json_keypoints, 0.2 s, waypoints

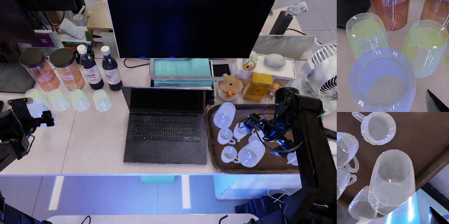R 296 -365 145, 4 1 -100, -74 -67 -4, 87. L 433 458 86, 83 15 -54, 18 -98 0, 85. Camera -4 -29 847, 51 -3 -86, -1 -100 2
{"right": {"points": [290.8, -366.2, 264.7, 335.7, -329.3, 146.8, 256.0, -401.2, 142.8]}, "left": {"points": [333.4, 440.3, 150.9, 442.0, 406.4, 85.9, 423.4, 510.2, 86.1]}}

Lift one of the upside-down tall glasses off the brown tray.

{"right": {"points": [286.6, -366.3, 262.6, 325.1, -330.0, 142.3, 244.8, -401.0, 143.0]}, "left": {"points": [325.2, 438.8, 154.8, 432.9, 404.0, 88.9, 414.8, 507.7, 88.6]}}
